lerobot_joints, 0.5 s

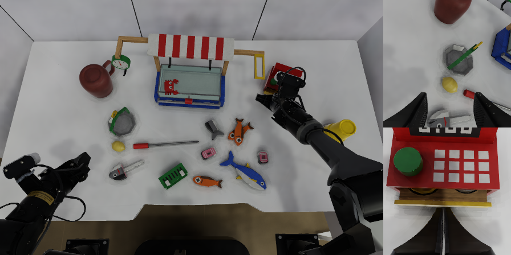R joints 11 111 -66 -49 26 74, 458 -284 21, 54 -20 -82, -35 -94 0, 0. L joints -9 44 -34 2 38 -37, 237 274 171, 70 -11 -70, 28 -87 41, 44. Camera 127 2 757, 31 -1 -95, -2 -100 0
{"right_j1.pos": 11.3, "right_j2.pos": 111.3, "right_j3.pos": -66.1, "right_j4.pos": -48.9, "right_j5.pos": 25.6, "right_j6.pos": 73.5, "right_grip.pos": 0, "left_j1.pos": -9.4, "left_j2.pos": 43.5, "left_j3.pos": -34.1, "left_j4.pos": 2.4, "left_j5.pos": 38.1, "left_j6.pos": -37.4, "left_grip.pos": 44}

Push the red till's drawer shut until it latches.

{"right_j1.pos": 10.0, "right_j2.pos": 113.3, "right_j3.pos": -69.4, "right_j4.pos": -46.8, "right_j5.pos": 25.9, "right_j6.pos": 70.6, "right_grip.pos": 0, "left_j1.pos": -9.4, "left_j2.pos": 43.5, "left_j3.pos": -34.1, "left_j4.pos": 2.4, "left_j5.pos": 38.1, "left_j6.pos": -37.4, "left_grip.pos": 45}
